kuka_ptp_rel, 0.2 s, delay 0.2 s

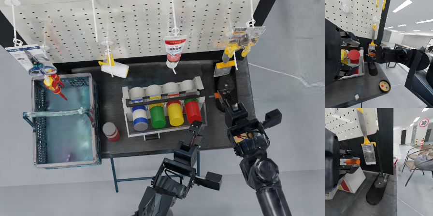R joints -22 -20 20 -68 -119 8 -18, 644 -202 176, 86 31 -41, -42 -5 -91, 18. L joints -28 11 -67 -93 -48 43 -16, 522 -110 229, 82 -44 -36, -42 -5 -91, 65. Camera 280 4 1603, 22 -1 -97, -4 -100 0

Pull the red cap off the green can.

R: PTP_REL {A1 0.32, A2 0.55, A3 0.20, A4 -0.88, A5 0.41, A6 -0.87, A7 -0.40}
R: GRIP(0.0)
L: PTP_REL {A1 -0.88, A2 -0.56, A3 0.83, A4 3.34, A5 1.63, A6 -2.47, A7 1.53}
L: GRIP(63.8)
